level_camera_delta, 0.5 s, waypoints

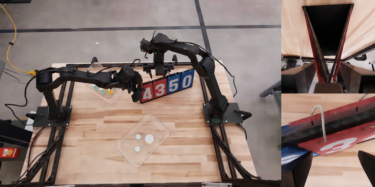R 93 825 525, 3 96 -28, -100 1 -6, 68. L 0 815 447, 72 66 22, -29 0 96, 42. Camera 931, -1 90 45, 100 1 0

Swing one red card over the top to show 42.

R498492507491505514499 L499500502499500501458
